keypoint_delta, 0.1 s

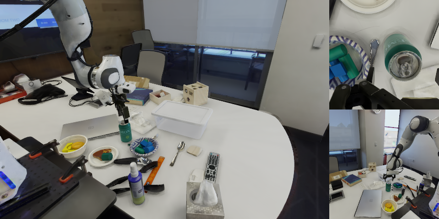R -238 518 850, 2 100 1, -53 1 85, 89. Camera 659, -1 48 88, 100 3 0

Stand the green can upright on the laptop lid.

R501507500493501503496499494
